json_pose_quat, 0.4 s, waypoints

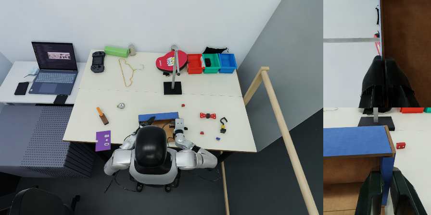R 311 -128 59, 96 5 -27, 5 -100 0, 9. L 291 20 100, 78 -63 -1, -2 0 -100, 2. Camera -186 -34 1072, 49 1 -87, 3 -100 1
{"right": {"position": [0.311, -0.128, 0.059], "rotation": [0.015, -0.796, -0.022, -0.605], "gripper": 0.009}, "left": {"position": [0.291, 0.020, 0.100], "rotation": [0.299, -0.313, 0.639, -0.636], "gripper": 0.002}}

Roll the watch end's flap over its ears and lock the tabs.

{"right": {"gripper": 0.022}, "left": {"gripper": 0.000}}
